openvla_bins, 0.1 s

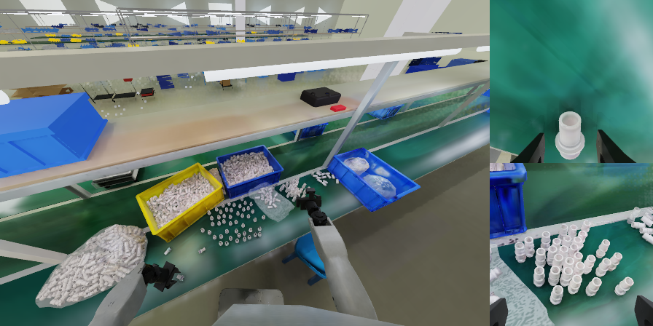R 373 204 848, 10 -34 94, 99 -9 -13, 89. L -364 608 732, 34 63 69, 27 -77 57, 36. Base. Camera 981, 1 -69 -72

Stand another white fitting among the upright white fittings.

128 128 128 128 128 128 252 128 129 130 128 128 128 105 128 128 128
